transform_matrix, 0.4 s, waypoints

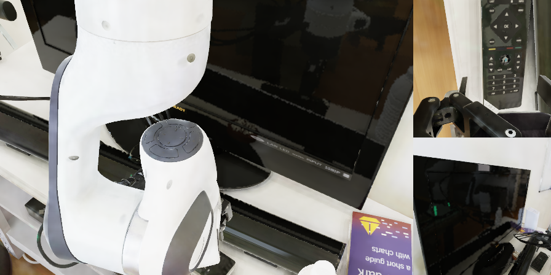R 374 -162 41, 15 2 -99, 98 11 16, 82. Camera 91 -446 766, 49 47 -73, 70 -72 0
matrix: -0.108 0.982 0.154 0.374 0.994 0.106 0.021 -0.162 0.004 0.155 -0.988 0.041; gripper: 0.082

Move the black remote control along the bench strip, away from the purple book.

matrix: -0.122 0.980 0.154 0.373 0.993 0.120 0.019 -0.162 0.000 0.155 -0.988 0.016
